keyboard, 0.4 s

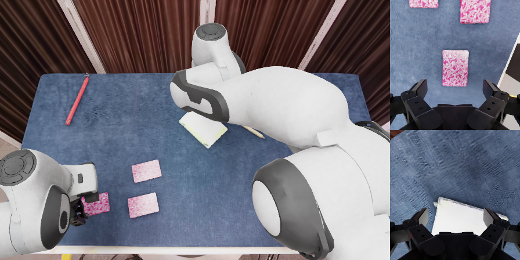R 36 828 467, -1 100 -1, 88 0 -47, 85. L -304 790 137, -1 100 1, 25 1 -97, 84. Camera 884, 1 91 40, 100 -1 0

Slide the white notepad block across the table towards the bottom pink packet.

R> a2 f17 w3 q5
